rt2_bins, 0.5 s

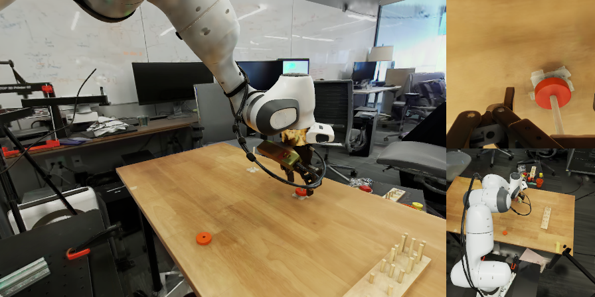R 729 45 33, 20 6 -98, 10 99 8, 71. Camera 206 -346 367, 51 80 -30, 84 -55 -5

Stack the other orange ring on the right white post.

0 72 130 143 124 122 122 36
